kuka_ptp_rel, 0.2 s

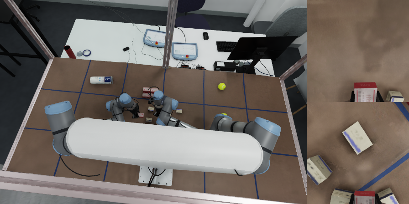R joints 29 -34 74 -99 114 16, 436 2 59, -10 -12 -99, 77 -64 0, 38. L joints -35 -110 -106 -111 -119 -161, 400 193 102, 0 -26 -97, 100 -1 0, 38. Camera -162 29 1573, 43 3 -90, 9 -100 1

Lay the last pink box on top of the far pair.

R: PTP_REL {A1 0.01, A2 0.05, A3 0.06, A4 -0.10, A5 0.01, A6 -0.01}
R: GRIP(0.0)
L: GRIP(27.1)
